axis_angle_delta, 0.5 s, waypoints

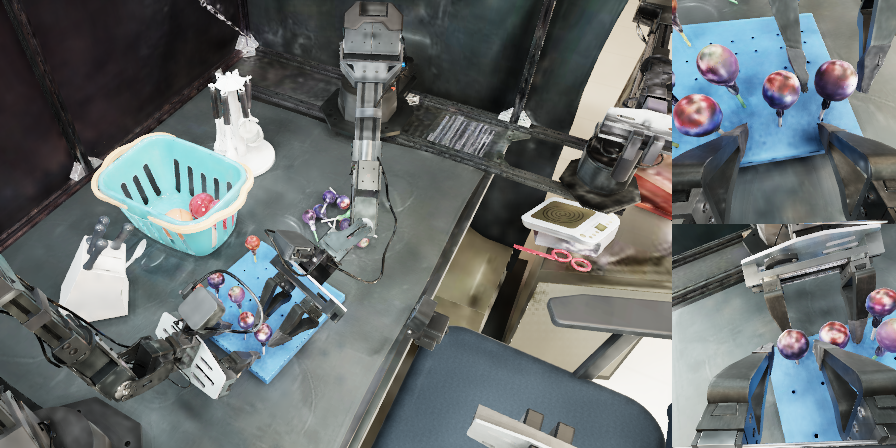R -134 172 65, 30 87 -39, 91 -38 -14, 35. L -88 188 24, -24 -79 -57, -95 30 -2, 63. Camera -426 516 782, 31 -60 -73, -89 -46 1

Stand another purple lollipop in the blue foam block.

right position: 1.5 -12.1 4.1; rotation: -0.35 -0.39 0.85 33.1; gripper: 3.4
left position: 0.4 0.8 -1.0; rotation: 0.96 -0.21 0.19 2.6
